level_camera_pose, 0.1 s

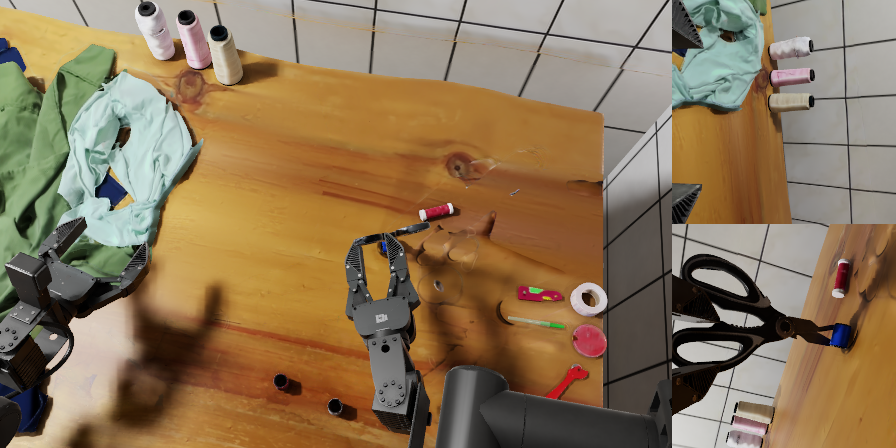R 51 788 324, -8 24 97, -96 26 -14, 40. L -341 825 375, 35 26 90, 93 3 -37, 108. Camera 949, 0 91 42, 100 0 0
R513697331492524597404526486040 L415706344535526590593503463108

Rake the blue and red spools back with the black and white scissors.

R513696331492524597404526486026
